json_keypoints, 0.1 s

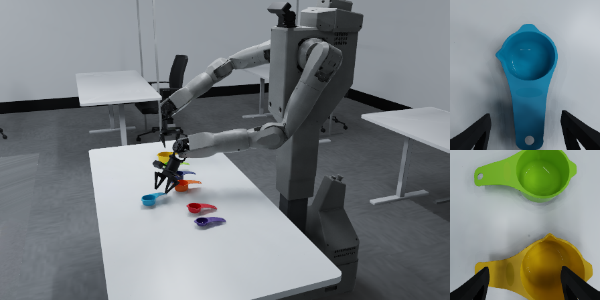R 623 -301 103, 2 49 -87, 100 -3 1, 66. L 753 131 52, 54 34 -77, 53 -85 -1, 65. Base. Camera 1014 1865 873, -29 -89 -34, -95 31 0
{"right": {"points": [620.7, -359.6, 207.7, 579.9, -299.9, 102.7, 665.6, -302.1, 103.2]}, "left": {"points": [688.3, 89.3, 143.9, 775.7, 94.4, 51.5, 730.8, 166.7, 52.2]}, "base": [0.0, 0.0, 0.000]}

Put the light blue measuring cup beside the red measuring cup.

{"right": {"points": [620.6, -359.5, 207.7, 579.5, -299.7, 102.8, 665.8, -301.9, 103.2]}, "left": {"points": [693.6, 89.7, 134.6, 781.3, 94.8, 42.3, 735.5, 167.7, 42.9]}}
